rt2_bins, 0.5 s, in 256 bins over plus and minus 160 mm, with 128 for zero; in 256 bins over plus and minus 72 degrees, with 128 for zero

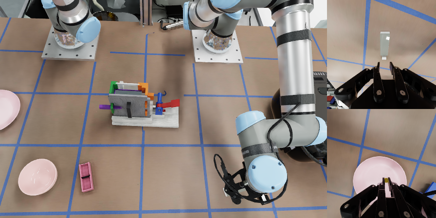R 433 -577 62, 0 0 -100, 97 26 0, 14. L 714 383 70, -9 33 -94, -97 -25 0, 35. Camera 826 17 823, -47 7 -88, 2 100 7

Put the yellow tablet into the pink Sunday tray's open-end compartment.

0 184 221 138 128 128 128 254 128 128 128 128 128 128 152
